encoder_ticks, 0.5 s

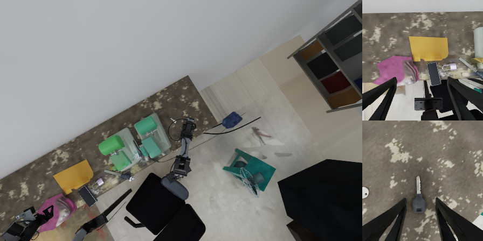R joints -42 104 58 -17 0 1, 300 -675 30, 33 -31 -89, -68 -73 0, 56. L joints 12 78 99 -85 6 11, 277 441 315, 46 -1 -89, -1 -100 1, 98. Camera 209 -545 1419, 12 -7 -99, -51 -86 0
1565,3236,2706,1860,2052,2058,56,2185,2934,3177,1085,2117,2177,98

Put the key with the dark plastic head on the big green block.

1569,3264,2705,1863,2051,2057,56,2185,2934,3177,1085,2117,2177,98
